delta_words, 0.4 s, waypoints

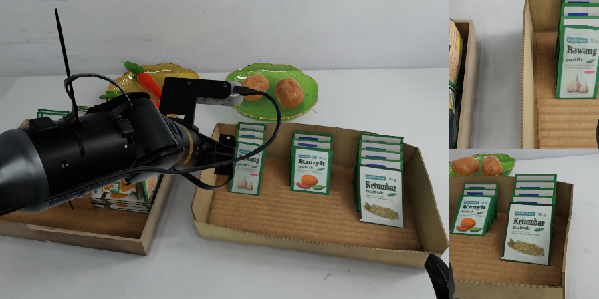R 301 390 174, -7 27 96, 100 8 5, 100. L -56 361 346, 11 76 64, 99 0 -17, 88. Camera 530, -2 72 70, 100 2 0

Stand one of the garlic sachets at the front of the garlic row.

L left 183 up 1 away 10 tipaway 1 open 1
